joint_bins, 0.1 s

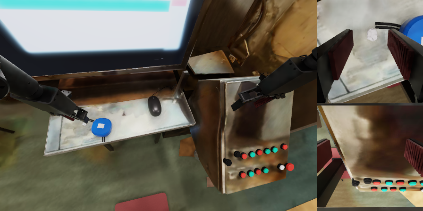R joints -69 61 127 -111 44 141 15, 457 -430 153, 5 2 -100, 0 -100 -2, 86. L joints 27 84 -56 -68 -42 100 -39, 546 175 52, 13 -4 -99, -34 -94 0, 44. Camera 293 -39 544, 47 -18 -86, -19 -98 10

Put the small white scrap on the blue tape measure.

128 128 128 128 128 128 128 255 124 131 128 138 126 129 128 96
